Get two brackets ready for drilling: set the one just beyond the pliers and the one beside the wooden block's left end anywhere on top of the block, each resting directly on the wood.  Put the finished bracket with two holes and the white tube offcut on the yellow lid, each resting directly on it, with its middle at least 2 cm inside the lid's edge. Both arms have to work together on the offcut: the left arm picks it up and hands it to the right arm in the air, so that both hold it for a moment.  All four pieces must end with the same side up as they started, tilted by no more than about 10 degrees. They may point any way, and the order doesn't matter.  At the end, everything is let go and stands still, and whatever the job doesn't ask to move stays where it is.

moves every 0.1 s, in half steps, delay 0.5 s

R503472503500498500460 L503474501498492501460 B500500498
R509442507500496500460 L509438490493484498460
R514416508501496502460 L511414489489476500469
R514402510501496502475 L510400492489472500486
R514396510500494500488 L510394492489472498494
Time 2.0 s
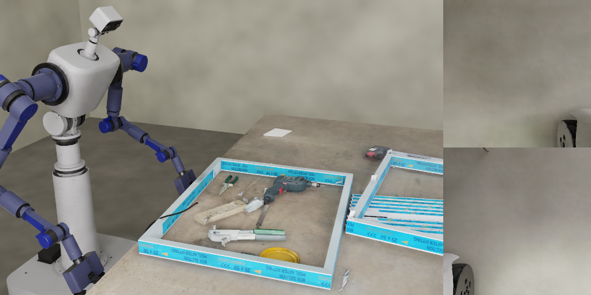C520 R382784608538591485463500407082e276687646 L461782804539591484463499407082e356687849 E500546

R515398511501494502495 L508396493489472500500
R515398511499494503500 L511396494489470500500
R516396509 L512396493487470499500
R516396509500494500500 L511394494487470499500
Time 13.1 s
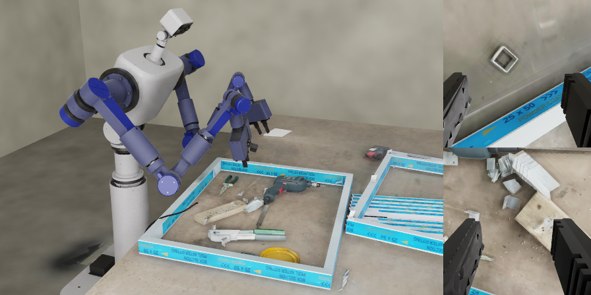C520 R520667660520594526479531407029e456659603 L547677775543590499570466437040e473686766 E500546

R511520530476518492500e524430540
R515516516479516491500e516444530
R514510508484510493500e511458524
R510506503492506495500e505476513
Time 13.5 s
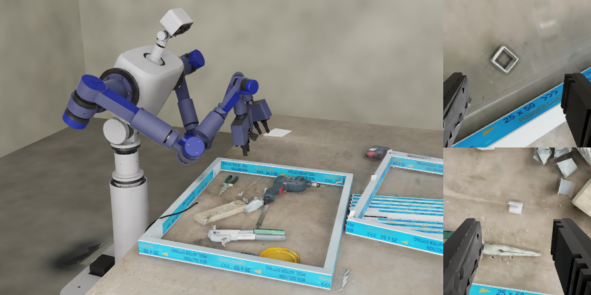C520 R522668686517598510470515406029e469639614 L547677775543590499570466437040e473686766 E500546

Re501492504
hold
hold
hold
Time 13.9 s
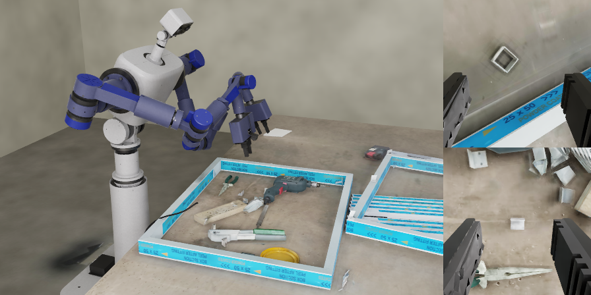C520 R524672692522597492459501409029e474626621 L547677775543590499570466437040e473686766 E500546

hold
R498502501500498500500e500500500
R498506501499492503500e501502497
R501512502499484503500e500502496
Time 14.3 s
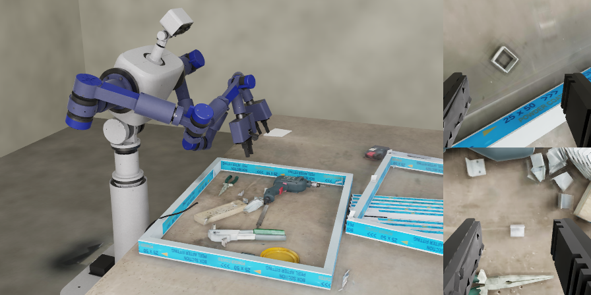C520 R525673692523597489458500409029e475624623 L547677775543590499570466437040e473686766 E500546

R499518503499478503500e501502491
R497526503498472505500e500504489
R497530503498466507500e500504489
R497532503498460507500e499504485
R495536504497456508500e501504485
R493540505498454507500e500504483
R493542503500452506500e498506479
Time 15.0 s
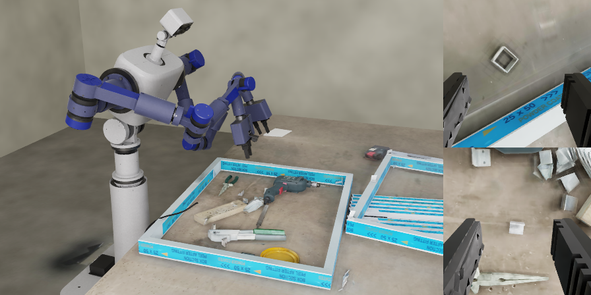C520 R524675693523597491471498404029e475624622 L547677775543590499570466437040e473686766 E500546

R492542501500450504500e498506479
R492542501500450504500e499506481
R492542501500450506500e498506484
R492542501500450504500e497506482
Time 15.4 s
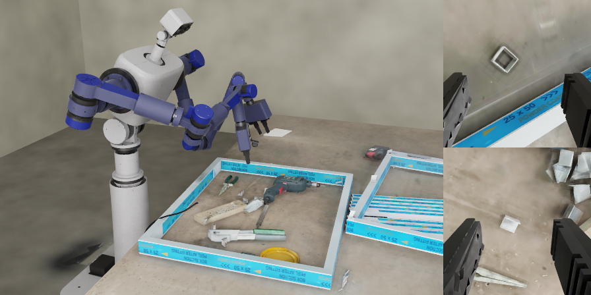C520 R524682695519598496502496400029e475624619 L547677775543590499570466437040e473686766 E500546

R489542500501452504500e499504481
R489540498503454503500e498504479
R492536497503458501500e498506479
R492534497503460501500e498504484
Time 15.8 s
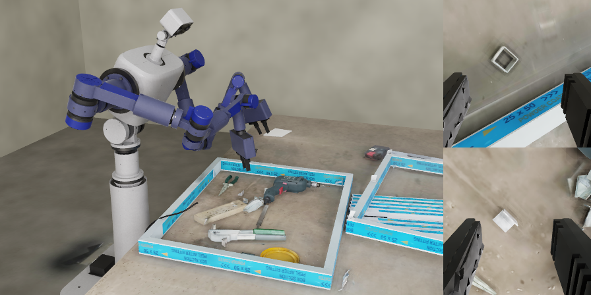C520 R522691695516599503540496409029e474625614 L547677775543590499570466437040e473686766 E500546

R490530497504464500500e498504484
R492526497504470500500e498504484
R495522498502474499500e498504490
R495518498502478499500e499502492
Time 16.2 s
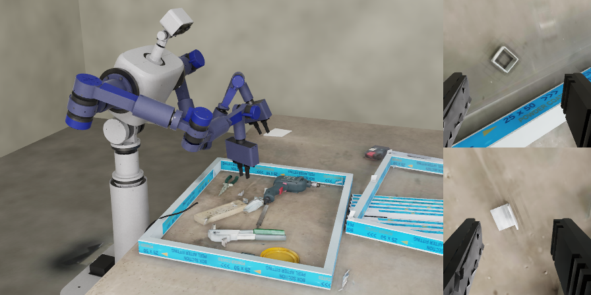C520 R520699695512599509571498429029e474626611 L547677775543590499570466437040e473686766 E500546

R495514498502484499500e499502492
R497508499500492500500e499502496
Re500500500
hold
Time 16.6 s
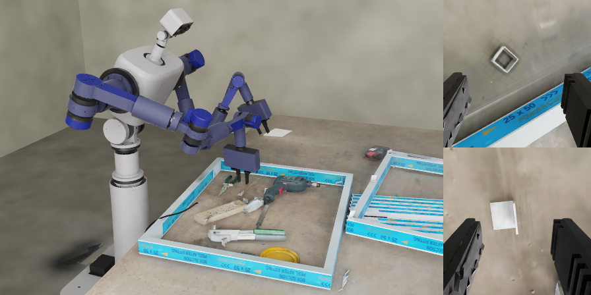C520 R519705695509599514586500450029e473627607 L547677775543590499570466437040e473686766 E500546

hold
hold
hold
R500508500500500500489
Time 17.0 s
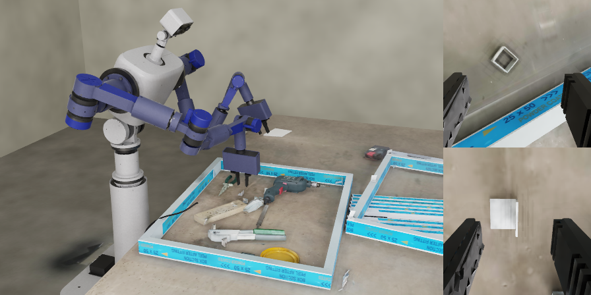C520 R519707694508599515591500458029e473627606 L547677775543590499570466437040e473686766 E500546

R500516500502500499489
R500518500503502501494
R500516500
R498512501
R498512501
R500512500
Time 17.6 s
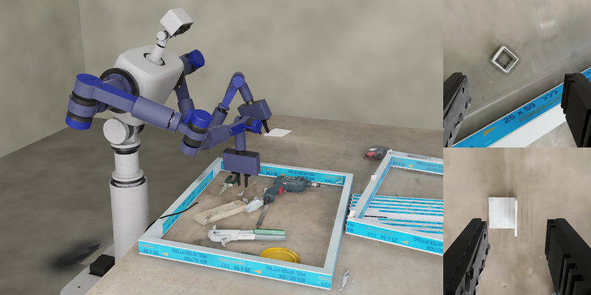C520 R519708694507599516591500458022e473628606 L547677775543590499570466437040e473686766 E500546

R500510500
R500508500
R500508500
R500508500
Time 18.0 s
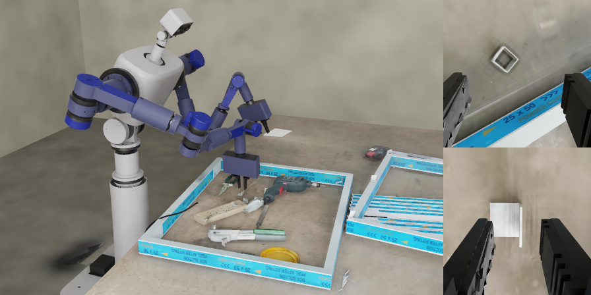C520 R518711695507598516590501457019e473629606 L547677775543590499570466437040e473686766 E500546

R498506501
R499506503
R501506502
R500506500
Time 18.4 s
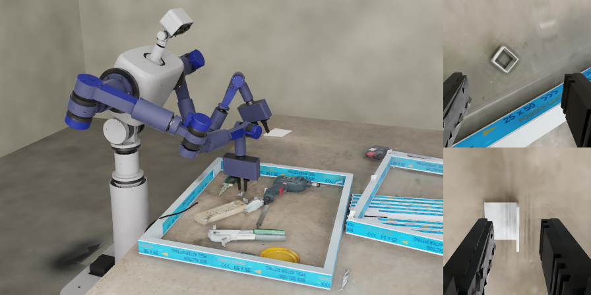C520 R519713694507598516590501457019e472630606 L547677775543590499570466437040e473686766 E500546

R500506500
R501506502
R501506502
R498504501
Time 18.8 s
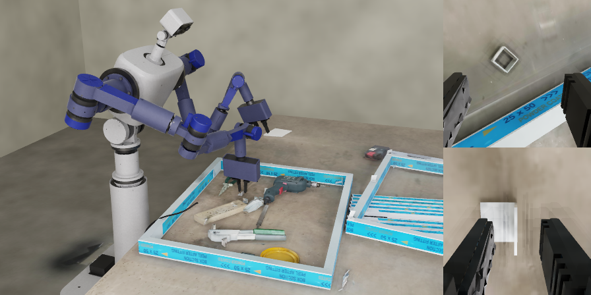C520 R519714694507598516590501457019e472631607 L547677775543590499570466437040e473686766 E500546

R498504501
R500506500
R500506500
R500506500
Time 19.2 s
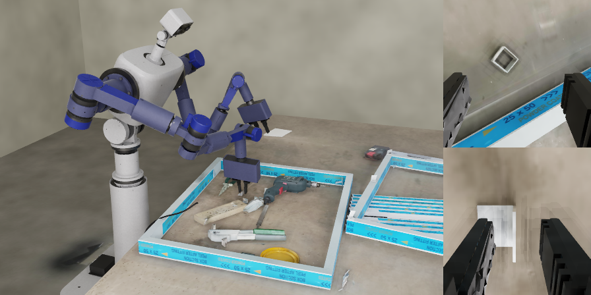C520 R519715694507598516590501457019e472632607 L547677775543590499570466437040e473686766 E500546

hold
hold
hold
hold
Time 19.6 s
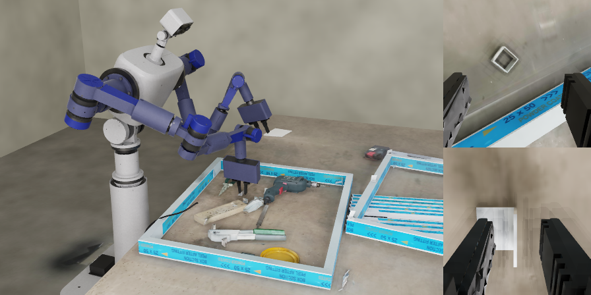C520 R519716694507598516590501457019e472632607 L547677775543590499570466437040e473686766 E500546

hold
R500500500500500500481
R501500502500500500481
R500500500500500500493
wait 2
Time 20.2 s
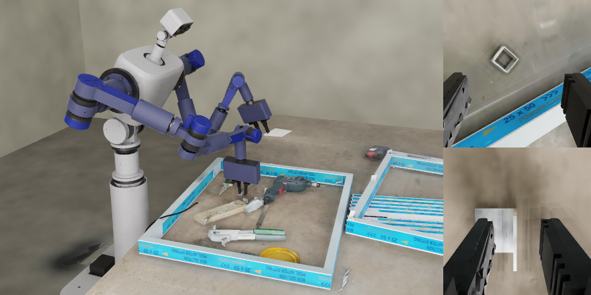C520 R519717694507598516590501457019e472632607 L547677775543590499570466437040e473686766 E500546

hold
R498468494
R495436491
R487420471500516500500
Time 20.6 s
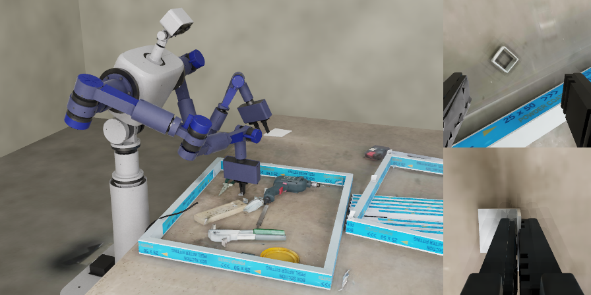C520 R519717694507598516590501457001e472632607 L547677775543590499570466437040e473686766 E500546

R477416451500532500500
R487452466499520498500
R498488488
hold
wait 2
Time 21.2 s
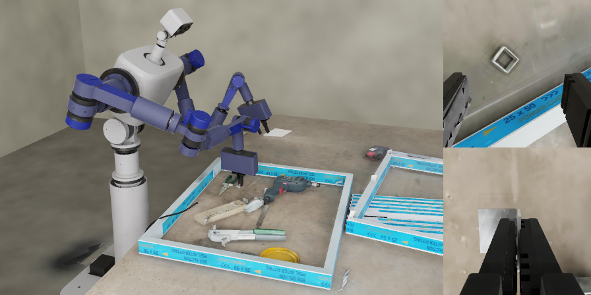C520 R516704691508598516586501450002e473627602 L547677776543590499570466437040e473686766 E500546

hold
R496504491500502500500e499500492
R491510461497512499500e493500464
R481520424497522499500e482502432
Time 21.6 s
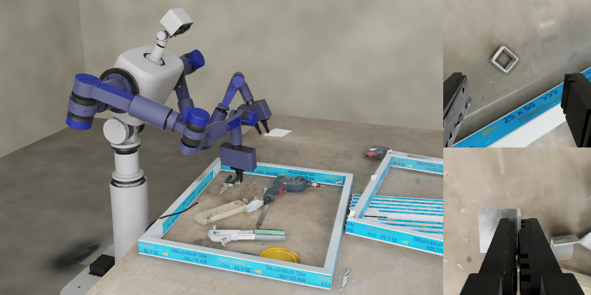C520 R516700687510598515583500445002e473624596 L547677775543590499570466437040e473686766 E500546

R468526394497528499500e469502403
R452530375497534499500e457498386
R436528372499538498500e446494381
R425524381500536500500e440492388
R426518400501530502500e442490404
R437512424503524501500e451490427
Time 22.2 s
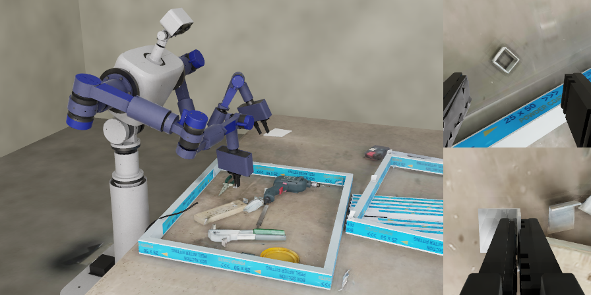C520 R512702678512598513577499436002e470624588 L547677776543590499570466437040e473686766 E500546

R459506454503514501500e468494455
R484504480e487498483
R497502497
hold
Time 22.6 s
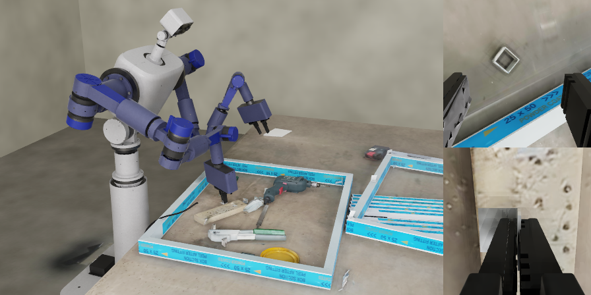C520 R498708653515599509557499418002e460623566 L547677776543590499570466437040e473686766 E500546

hold
hold
R500502500
R500504500
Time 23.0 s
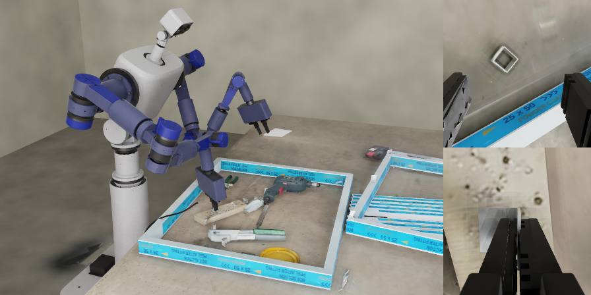C520 R491709644515599508548500412002e453622556 L547677775543590499570466437040e473686766 E500546

R500504500
R500506500
R500506500
R500506500
R500506500
R500506500
R500506500
R500506500
R500506500
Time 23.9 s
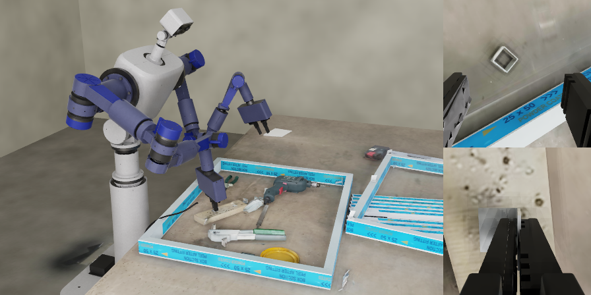C520 R491710644515598508548500413002e453622556 L547677775543590499570466437040e473686766 E500546

R500506500
R500504500
R500504500
R500506500
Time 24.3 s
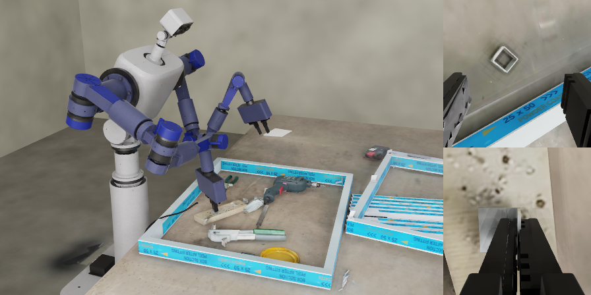C520 R491711644515598508548500412002e453623556 L547677775543590499570466437040e473686766 E500546

R500506500
R500500500
hold
hold
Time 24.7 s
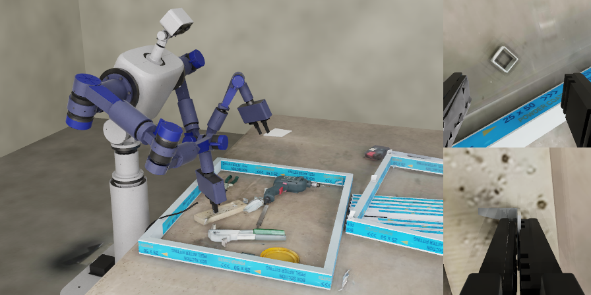C520 R491712644515598508548500412002e453623556 L547677775543590499570466437040e473686766 E500546

hold
R500500500500500500518
R500500500500500500518
R500500500500500500510
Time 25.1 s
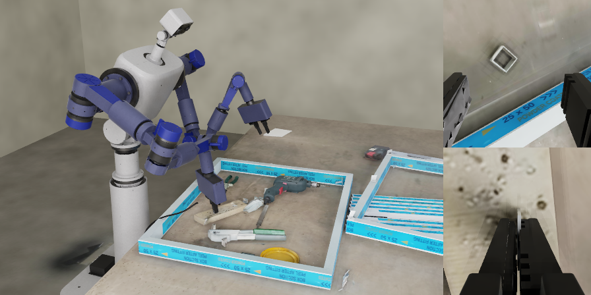C520 R491712644516598508548500412002e453623556 L547677775543590499570466437040e473686766 E500546

hold
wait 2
R500470500
R500438500
R521420520500516500500
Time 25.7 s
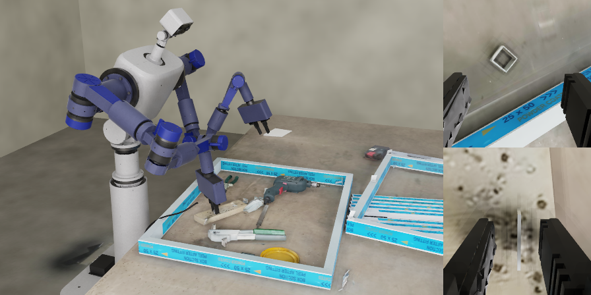C520 R491712644516598508548500412019e453623556 L547677775543590499570466437040e473686766 E500546

R535416540500532500500
R523450527499518498500
R507486508
hold
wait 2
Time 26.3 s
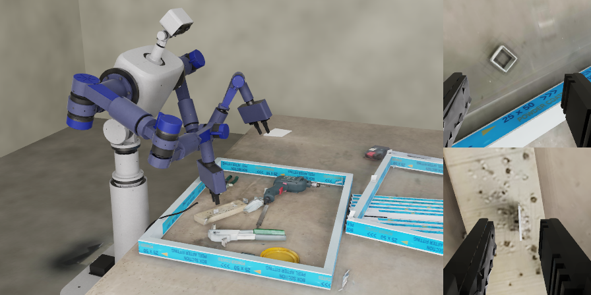C520 R493700646515599507540500408019e455618558 L547677775543590499570466437040e473686766 E500546

R507504506501506502500e505504509
R528514522501520502500e520510531
R552526542501536502500e537516563
R569536561501548502500e548520591
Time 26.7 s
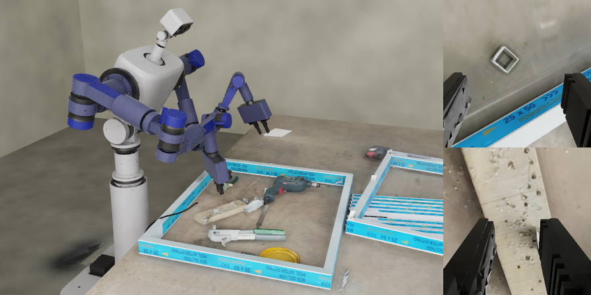C520 R496695650517598507537500407019e460616562 L547677776543590499570466437040e473686766 E500546

R571540578499556503500e550524612
R567540584498560501500e545524622
R556536583500556500500e535520619
R544530575499550498500e525514608
R530522561499540498500e515510589
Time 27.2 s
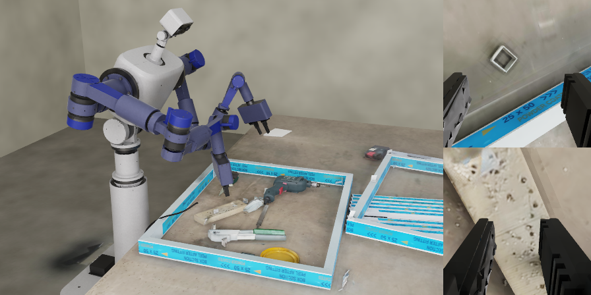C520 R504699654517599503516501401019e464618570 L547677775543590499570466437040e473686766 E500546

R515512539499522498500e508506555
R504506516500508500500e502502523
hold
hold
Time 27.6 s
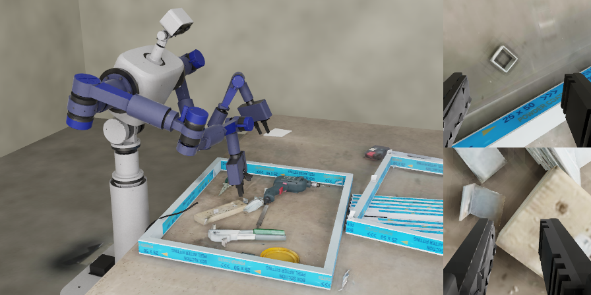C520 R517707671516599496472501404019e472622593 L547677775543590499570466437040e473686766 E500546

hold
hold
R499506498
R499510496
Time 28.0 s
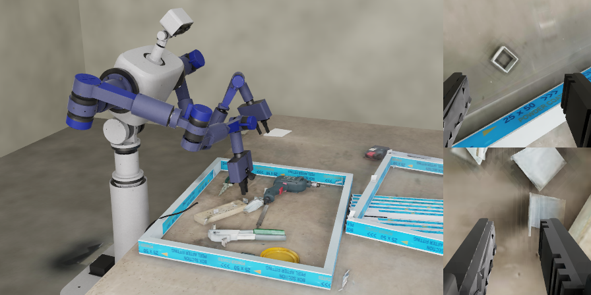C520 R520709678516598493459501409019e474623604 L547677775543590499570466437040e473686766 E500546

R498512494
R498512494
R499510496
R499510496
R500510496
R499508498
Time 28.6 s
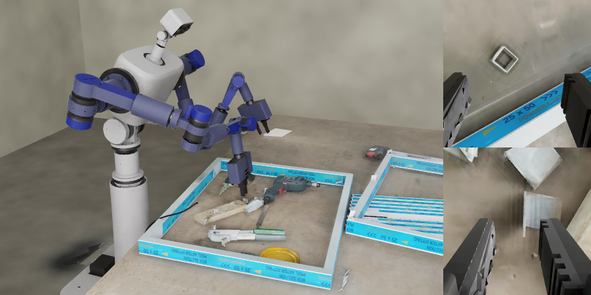C520 R520710678516598493459500409019e474624604 L547677775543590499570466437040e473686766 E500546

R500506500
R500506500
R500506500
R500506500
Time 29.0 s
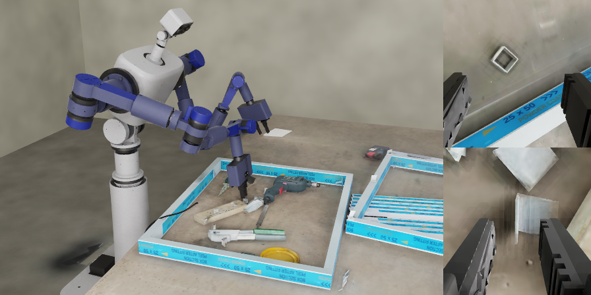C520 R519712677516599493459500409019e474625603 L547677775543590499570466437040e473686766 E500546

R502506499
R502504499
R500504500
R500506500
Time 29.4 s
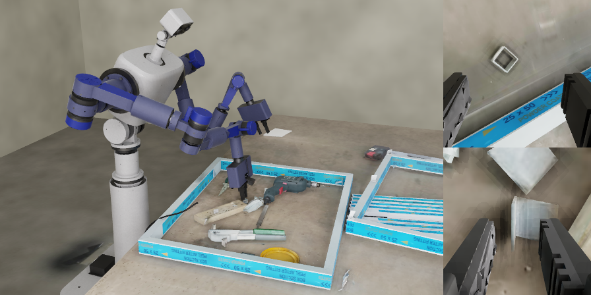C520 R520714676516599493458500409019e473626603 L547677775543590499570466437040e473686766 E500546

R500506500
R500506500
R500504500
R500504500
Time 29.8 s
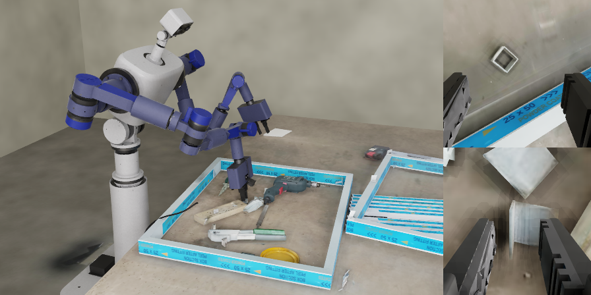C520 R520715676516599493458500409019e473626603 L547677775543590499570466437040e473686766 E500546

R502506499
R502504499
hold
hold
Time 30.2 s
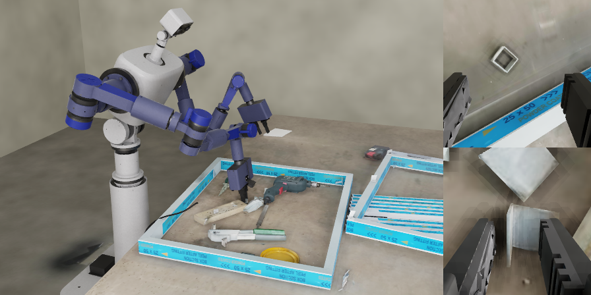C520 R520716676516599493458500409019e473627603 L547677775543590499570466437040e473686766 E500546

hold
hold
R498500501498500501482
R498500501498500501482
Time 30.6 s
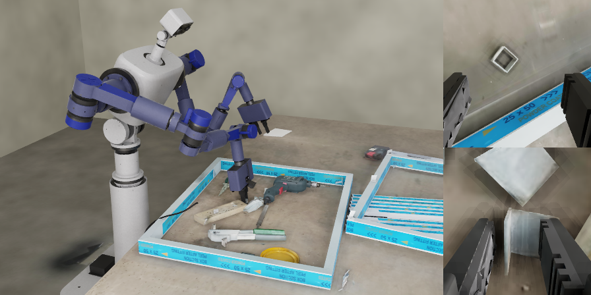C520 R520716675516599493458500409019e473627603 L547677775543590499570466437040e473686766 E500546

R500502500500500500491
R500502500500500500491
R500500500500500500491
R494468502
R489436504
R477418485500512500491
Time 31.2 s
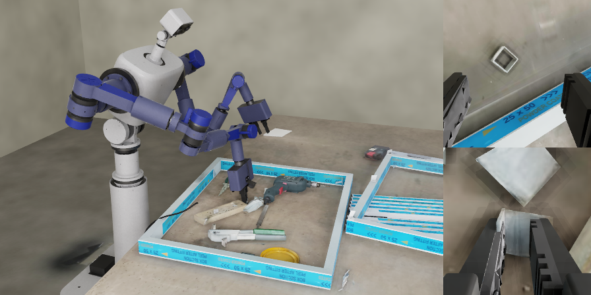C520 R520717675516598493458500409010e473627603 L547677775543590499570466437040e473686766 E500546

R466416462500524500491
R480452471499516498491
R496488491
hold
hold
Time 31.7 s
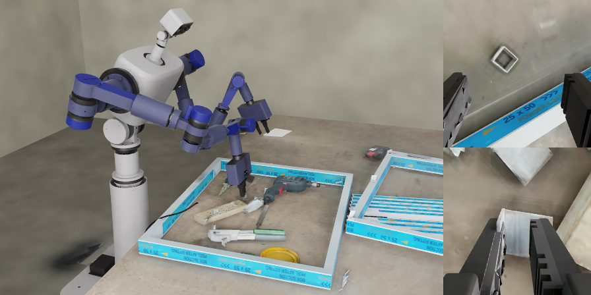C520 R518709676515599492457500410010e474623602 L547677775543590499570466437040e473686766 E500546

hold
R488512481e495502482
R456536442e484504436
R423552412e472504404
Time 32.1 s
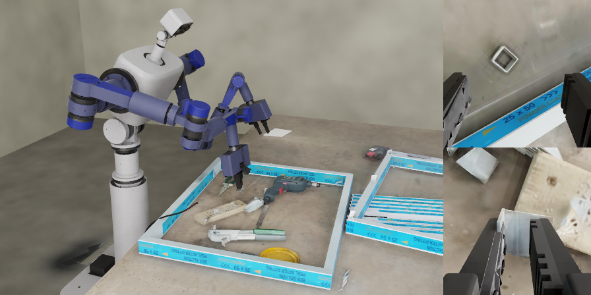C520 R515699671515598490448500414010e474619596 L547677775543590499570466437040e473686766 E500546

R430544424e473502418
R467520463e486500463
R494506490
hold
hold
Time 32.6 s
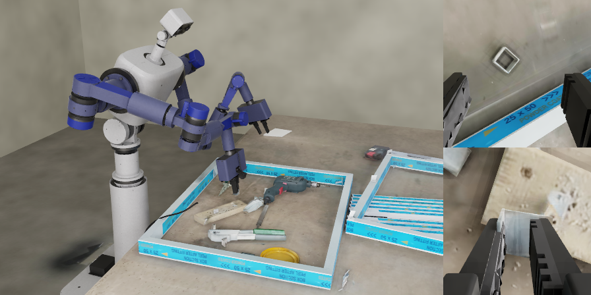C520 R509704664516598491449500414010e473619590 L547677776543590499570466437040e473686766 E500546

hold
R500502500
R500504500
R498504501
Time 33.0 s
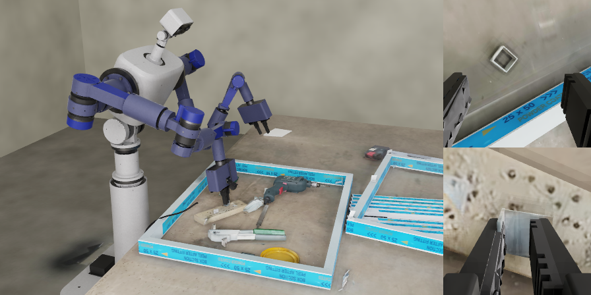C520 R502709656515598490448499414010e469619581 L547677775543590499570466437040e473686766 E500546

R498506501
R500506500
R500506500
R500506500
R500506500
R500506500
R500504500
R500504500501500502491
R500506500
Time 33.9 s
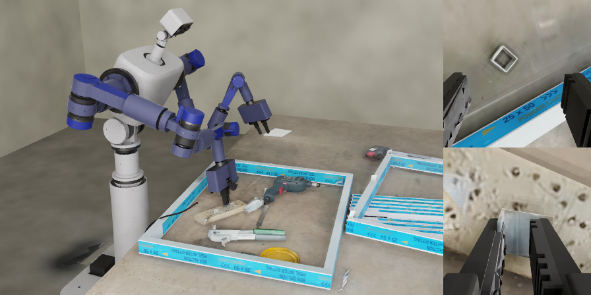C520 R502710656515598490448500414010e469620581 L547677775543590499570466437040e473686766 E500546

R501506502
R500506500
R500506500
R498506501
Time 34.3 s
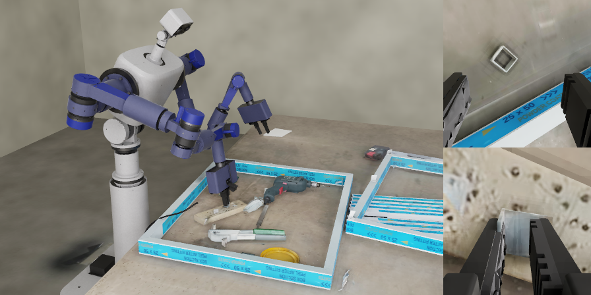C520 R502711656515598490448500415010e469620581 L547677775543590499570466437040e473686766 E500546

R500500500
R500500500
R498500501
R500498500
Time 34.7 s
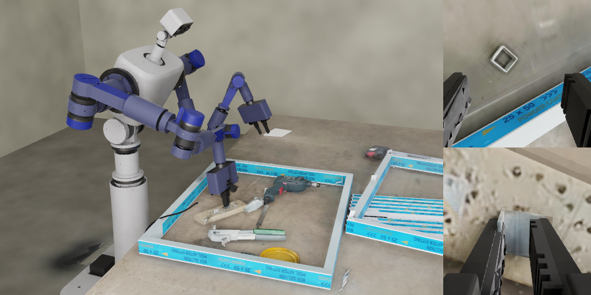C520 R502711656515598491448500415010e469621581 L547677775543590499570466437040e473686766 E500546

hold
R500500500500500500514
R500500500500500500509
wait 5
R498468501
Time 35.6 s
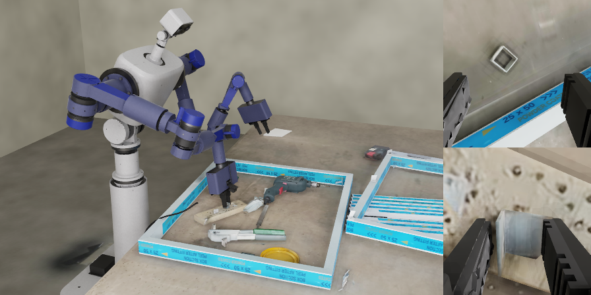C520 R502712656515598491448500415020e469621581 L547677775543590499570466437040e473686766 E500546

R498436501
R521420520500484500500
R538418537500468500500
R525450527501480497500
R507486508
hold
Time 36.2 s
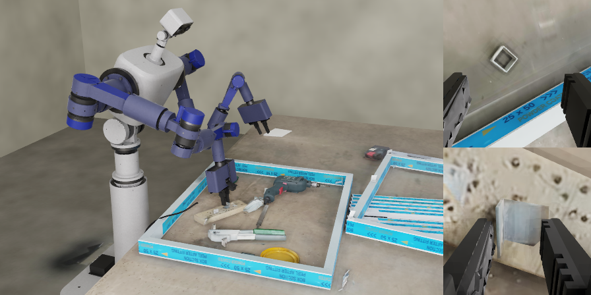C520 R501708657514599491449499414020e469619581 L547677775543590499570466437040e473686766 E500546

hold
hold
R507504506e503502507
R527510526502500499500e507508525
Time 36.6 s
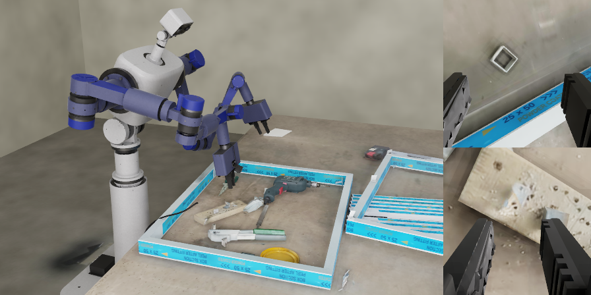C520 R506694662517598494461501408020e471611583 L547677775543590499570466437040e473686766 E500546

R552518551505500496500e514514546
R570526576508498493500e517518566
R582530591509496490500e517520583
R587532597508496488500e515520595
R584530596506498487500e511520601
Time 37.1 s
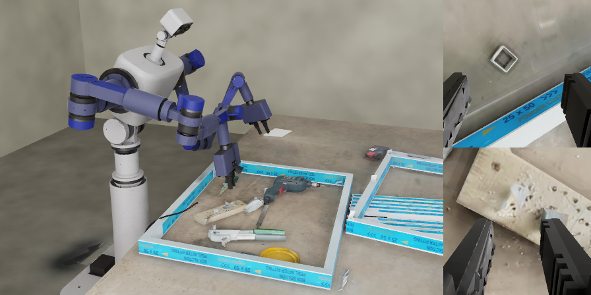C520 R508695662516598493461500408020e472612585 L547677775543590499570466437040e473686766 E500546

R577526593504496488500e505518601
R567522584504496488500e499514592
R553518570505498490500e496510579
R537514552502496493500e495506560
